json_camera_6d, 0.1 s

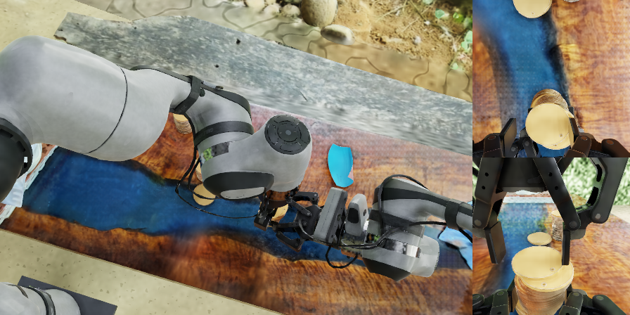R 82 124 986, -87 -22 44, 40 -83 39, 52. L 77 113 943, 0 42 91, 44 -82 38, 63. Camera 978, 0 -42 -91
{"right": {"position": [0.082, 0.124, 0.986], "rotation": [-0.279, -0.513, -0.812, 0.403, -0.830, 0.386], "gripper": 0.052}, "left": {"position": [0.077, 0.113, 0.943], "rotation": [-0.899, -0.398, 0.184, 0.438, -0.816, 0.377], "gripper": 0.063}}

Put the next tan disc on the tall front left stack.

{"right": {"position": [0.081, 0.126, 0.985], "rotation": [-0.287, -0.513, -0.809, 0.396, -0.832, 0.388], "gripper": 0.040}, "left": {"position": [0.078, 0.112, 0.944], "rotation": [-0.899, -0.397, 0.186, 0.439, -0.815, 0.378], "gripper": 0.063}}
